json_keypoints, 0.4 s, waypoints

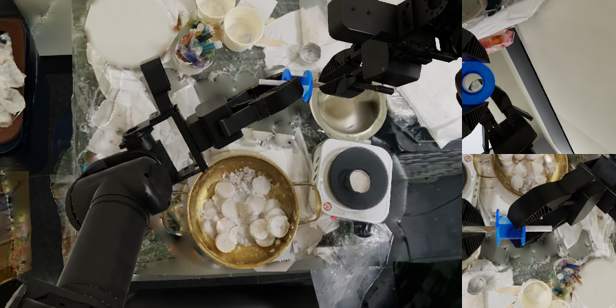R 398 -81 200, -4 29 -95, 100 -4 -5, 7. L 400 -25 187, 41 -88 25, -48 2 88, 47. Camera 160 190 877, 19 -17 -97, -3 -99 17
{"right": {"points": [402.5, -116.2, 315.0, 384.4, -80.3, 201.1, 411.4, -81.3, 199.7]}, "left": {"points": [350.5, 79.9, 157.0, 384.0, -24.6, 216.1, 415.9, -26.1, 157.5]}}

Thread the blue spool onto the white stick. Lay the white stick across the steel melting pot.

{"right": {"points": [402.2, -115.3, 314.6, 387.7, -79.7, 200.5, 407.7, -80.5, 199.5]}, "left": {"points": [350.1, 74.9, 152.5, 377.4, -29.2, 222.7, 421.8, -31.3, 142.3]}}
